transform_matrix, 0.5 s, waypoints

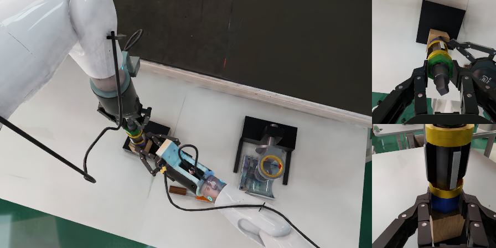R 456 187 121, 41 87 -27, 91 -42 0, 35. L 460 188 228, 0 0 -100, 8 -100 0, 35. Camera 232 5 931, 34 7 -94, 20 -98 0
right matrix: 0.111 0.906 0.409 0.456 0.243 -0.424 0.872 0.187 0.964 0.003 -0.267 0.121; gripper: 0.035
left matrix: 0.997 0.076 0.002 0.460 0.076 -0.997 0.001 0.188 0.002 -0.001 -1.000 0.228; gripper: 0.035

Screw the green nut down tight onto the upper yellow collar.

right matrix: 0.111 0.905 0.411 0.456 0.242 -0.426 0.872 0.187 0.964 0.003 -0.266 0.121; gripper: 0.000
left matrix: 0.548 -0.837 -0.002 0.458 -0.837 -0.548 -0.003 0.189 0.001 0.004 -1.000 0.226; gripper: 0.000
